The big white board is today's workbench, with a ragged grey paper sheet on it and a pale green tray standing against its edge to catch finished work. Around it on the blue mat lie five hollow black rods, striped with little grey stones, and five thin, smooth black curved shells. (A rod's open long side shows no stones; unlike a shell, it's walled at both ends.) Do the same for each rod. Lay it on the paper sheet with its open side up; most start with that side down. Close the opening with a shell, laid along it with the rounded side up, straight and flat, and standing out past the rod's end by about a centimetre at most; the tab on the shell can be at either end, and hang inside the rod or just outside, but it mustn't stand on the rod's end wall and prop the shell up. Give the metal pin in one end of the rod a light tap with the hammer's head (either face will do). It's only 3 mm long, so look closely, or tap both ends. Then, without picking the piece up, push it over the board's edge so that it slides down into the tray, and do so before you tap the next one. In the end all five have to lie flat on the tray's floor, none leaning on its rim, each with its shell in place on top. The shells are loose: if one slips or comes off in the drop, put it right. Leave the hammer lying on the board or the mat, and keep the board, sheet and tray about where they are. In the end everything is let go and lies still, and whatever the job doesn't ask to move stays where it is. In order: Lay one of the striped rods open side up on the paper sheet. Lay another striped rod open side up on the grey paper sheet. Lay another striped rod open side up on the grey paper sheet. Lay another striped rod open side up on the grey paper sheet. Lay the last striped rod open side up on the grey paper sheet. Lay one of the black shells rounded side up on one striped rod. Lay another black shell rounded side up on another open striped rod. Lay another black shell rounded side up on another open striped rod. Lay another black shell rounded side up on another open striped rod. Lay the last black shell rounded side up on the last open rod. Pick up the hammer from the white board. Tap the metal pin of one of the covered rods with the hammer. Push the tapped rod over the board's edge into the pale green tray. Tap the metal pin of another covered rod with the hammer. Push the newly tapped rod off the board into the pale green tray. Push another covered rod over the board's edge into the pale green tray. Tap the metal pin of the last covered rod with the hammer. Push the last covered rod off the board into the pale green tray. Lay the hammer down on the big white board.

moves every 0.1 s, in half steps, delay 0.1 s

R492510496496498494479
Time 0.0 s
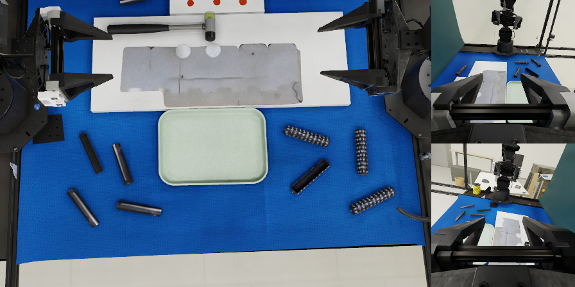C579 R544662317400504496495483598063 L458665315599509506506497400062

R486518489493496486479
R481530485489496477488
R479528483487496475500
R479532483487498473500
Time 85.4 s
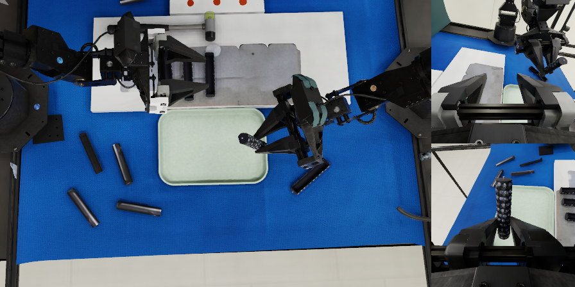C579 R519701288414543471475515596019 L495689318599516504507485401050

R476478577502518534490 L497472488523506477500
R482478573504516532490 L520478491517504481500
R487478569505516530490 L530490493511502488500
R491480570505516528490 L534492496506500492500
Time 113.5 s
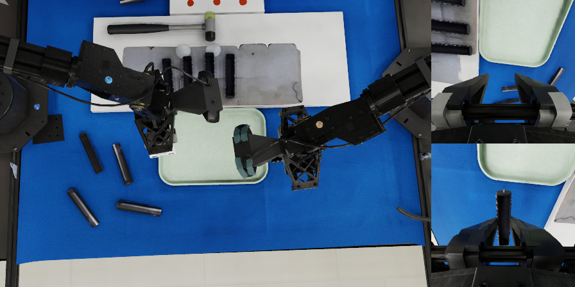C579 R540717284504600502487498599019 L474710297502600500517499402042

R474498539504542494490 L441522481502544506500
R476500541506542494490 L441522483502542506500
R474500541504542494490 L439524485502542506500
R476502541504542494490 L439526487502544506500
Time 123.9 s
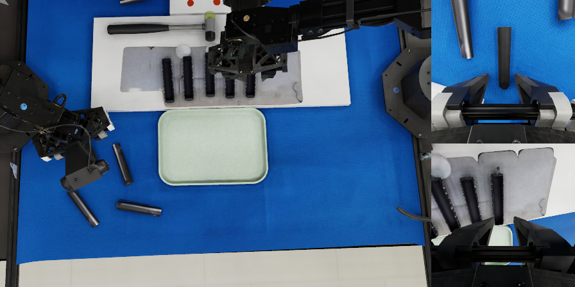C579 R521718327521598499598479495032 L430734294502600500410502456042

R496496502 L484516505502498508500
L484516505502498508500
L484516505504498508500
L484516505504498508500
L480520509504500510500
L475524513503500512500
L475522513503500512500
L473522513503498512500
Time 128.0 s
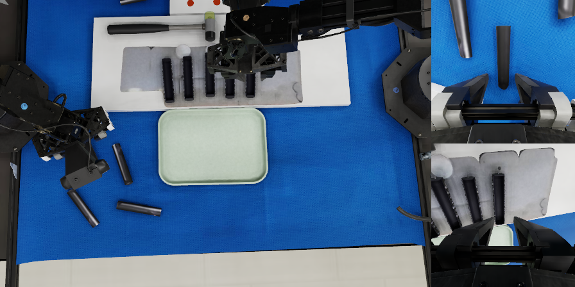C579 R521718327520598499598480495032 L430734294502600500410501456042

L473524513505496512500
L471524513505498512500
L473524513505498512500
L473524513505500512500
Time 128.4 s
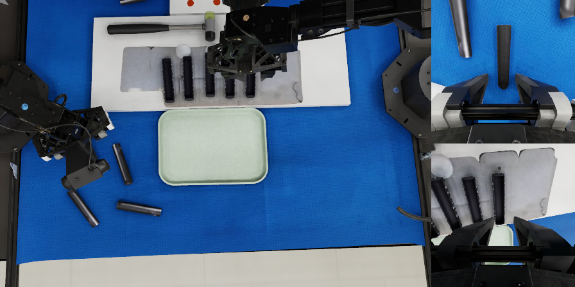C579 R521718327520598499598480495032 L430734295501600500411501455042

L480520509504500510500
L486514503502502508500
L486514505502502508500
L486516505502500508500
L486516505502498508500
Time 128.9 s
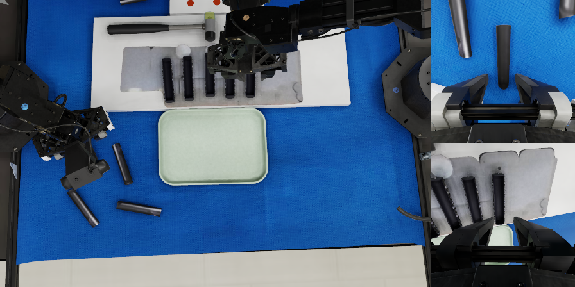C579 R521718327520598499598480495032 L430734295501600500410501456042

L486516503502498508500
L484516505502498508500
L486516505502498508500
L484516505502498508500
L486514505502498508500
L484516505502498508500
L486516505502498508500
L484516505502498508500
L484516505502498508500
L484516503502498508500
L484516505504500508500
L484516505504498508500
L484516505502498508500
R494498508502490510518 L484516505502500508467
R483496515503482522518 L484516505502498508467
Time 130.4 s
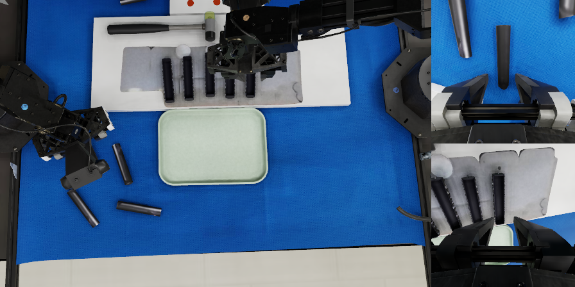C579 R521718327520598499598480495032 L430734294502600500410501456042

R479500515505476528510 L484516505502498508479
R475504517505474530500 L484516505502498508494
R475506515507472530500 L484516505502498508494
R475504515509472530500 L484516505502498508494
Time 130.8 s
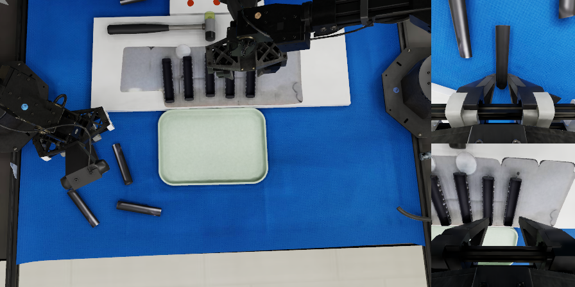C579 R517717328504600502600496508050 L430734294502600500410502456016

R477502513509472530500 L484516507502498508490
R477502511511470531500 L484516505502498508490
R478500509511470531500 L496494504502496504490
R478496509513470529500 L508472500500494500490
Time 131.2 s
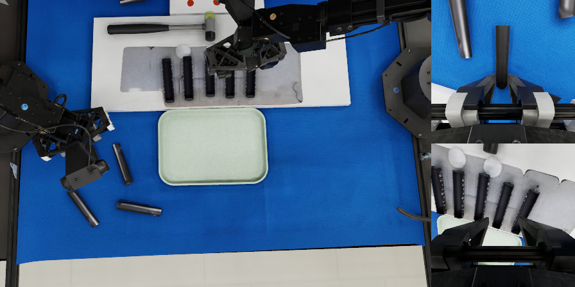C579 R511716330481598506595517528050 L430734294502600500410502456016

R480496507513472527500 L524454501498490496490
R482494507513474527500 L534444500496486492490
R488498505509480520500 L528456503496486494490
R490496504509482518500 L534458506496484490490
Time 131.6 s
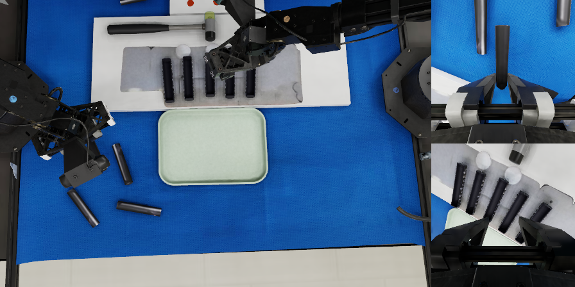C579 R507715331463593508585529545050 L435725294508600498412506452016

R490496504511480519500 L544456506495480486490
R492496504511482519500 L546458506495480486490
R490494502513480521500 L550458506493478482490
R490494502515478523500 L558458509491478480490
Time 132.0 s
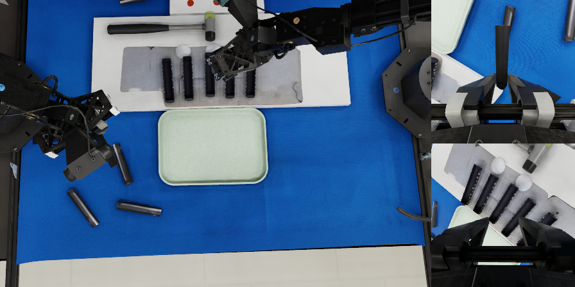C579 R505713331452587509575536555050 L442715294520598496418514444016

R492494502511482519500 L548470508493482484490
R492492500513480521500 L554476511493480482490
R496490498515478523500 L562478511491476478490
R494484496519476527500 L563492517489474475490
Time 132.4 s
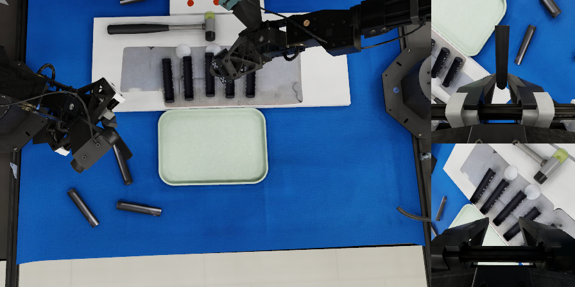C579 R503710331439579508562540567050 L451707295534594494428522434016

R494480494519476529500 L559508521489474479490
R498480492521474529500 L561512523487474477490
R500480490521474529500 L563512523487476475490
R503476488523476529500 L559516525485476475490
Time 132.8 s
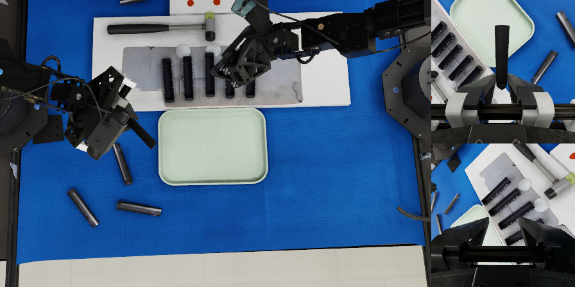C579 R502706330425566507543541580050 L462704298552585493443529423016

R505474486523476529500 L555520525485476475490
R511474486523478531500 L553522527483478473490
R513472485523478531500 L549526526483480473490
R517470483523478531500 L547524530481478473490
